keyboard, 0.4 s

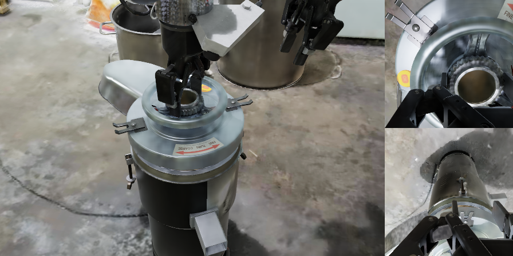R 183 358 623, -28 95 -10, 32 0 -95, 48. L -17 413 548, -1 100 0, -50 0 -87, 71. Camera 428, -1 66 76, 100 1 0

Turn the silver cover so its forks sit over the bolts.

R> x1 L> s1 x40
